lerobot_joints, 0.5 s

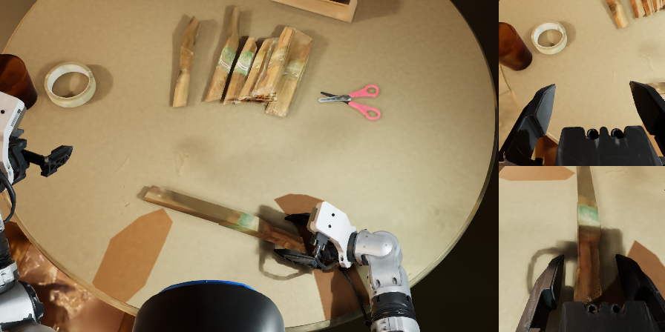R joints -9 -25 4 23 5 -8 69, 263 -108 19, 31 84 -44, 94 -35 -2, 59. L joints -38 52 12 12 1 62 -64, 372 284 158, 72 -31 -62, -36 -93 4, 84. Camera -3 3 851, 43 -5 -90, -2 -100 5
{"right_j1.pos": -9.2, "right_j2.pos": -24.9, "right_j3.pos": 4.0, "right_j4.pos": 23.4, "right_j5.pos": 4.9, "right_j6.pos": -7.9, "right_j7.pos": 69.4, "right_grip.pos": 70, "left_j1.pos": -37.6, "left_j2.pos": 52.1, "left_j3.pos": 11.9, "left_j4.pos": 12.4, "left_j5.pos": 1.3, "left_j6.pos": 62.3, "left_j7.pos": -64.0, "left_grip.pos": 100}

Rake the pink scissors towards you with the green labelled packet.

{"right_j1.pos": -10.6, "right_j2.pos": -23.5, "right_j3.pos": 5.3, "right_j4.pos": 29.0, "right_j5.pos": 3.1, "right_j6.pos": -11.7, "right_j7.pos": 68.3, "right_grip.pos": 16, "left_j1.pos": -37.6, "left_j2.pos": 52.1, "left_j3.pos": 11.9, "left_j4.pos": 12.4, "left_j5.pos": 1.3, "left_j6.pos": 62.3, "left_j7.pos": -64.0, "left_grip.pos": 100}
